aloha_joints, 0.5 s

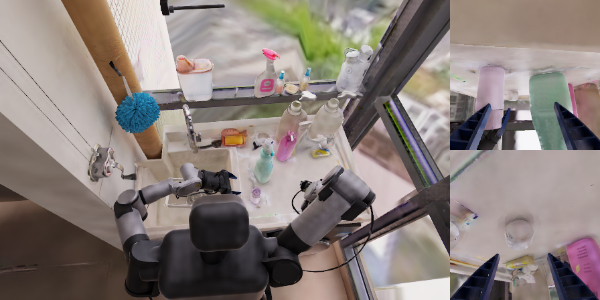R joints 32 -144 20 -127 16 26 -95, 344 -486 81, 50 -21 -84, 49 87 8, 61. L joints -64 39 -62 -97 -97 -41 112, 380 -126 79, 10 -75 -65, 99 15 -2, 77. Camera -138 -32 1265, 52 -3 -85, -8 -100 -1
[-1.112, 0.684, -1.087, -1.685, -1.701, -0.708, 1.958, 0.75, 0.559, -2.518, 0.354, -2.219, 0.272, 0.459, -1.659, 0.60]

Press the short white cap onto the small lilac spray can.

[-1.110, 0.684, -1.087, -1.686, -1.703, -0.710, 1.957, 0.76, 0.650, -2.507, 0.282, -2.159, 0.254, 0.427, -1.654, 0.60]
